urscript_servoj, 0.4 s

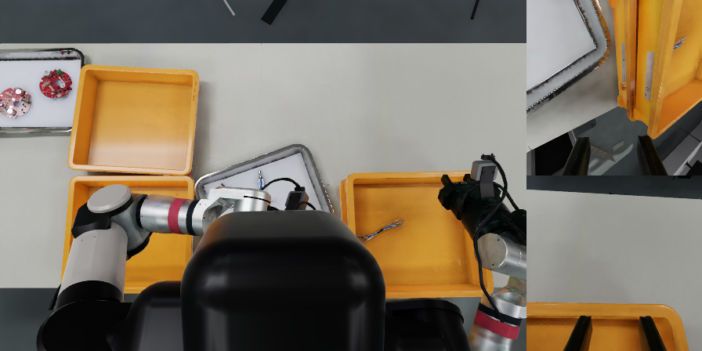R joints 13 -28 -38 -119 -59 55 -114, 279 -475 174, 70 -2 -71, 0 -100 3, 40. L joints -61 27 -65 -123 51 74 -3, 132 -115 170, -17 -53 -83, 0 -85 53, 40. Camera 163 -9 998, 15 0 -99, -1 -100 0
servoj([0.2340, -0.4960, -0.6630, -2.0716, -1.0268, 0.9607, -1.9868]) # right
rq_move(98) # right
servoj([-1.0678, 0.4743, -1.1350, -2.1392, 0.8817, 1.2926, -0.0551]) # left
rq_move(98) # left

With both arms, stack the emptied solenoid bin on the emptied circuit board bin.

servoj([-0.0986, -0.4469, -0.4027, -2.1357, -0.5768, 1.1301, -1.6694]) # right
rq_move(99) # right
servoj([-1.1558, 0.6558, -0.9809, -2.1028, 1.0147, 1.4725, 0.0522]) # left
rq_move(100) # left
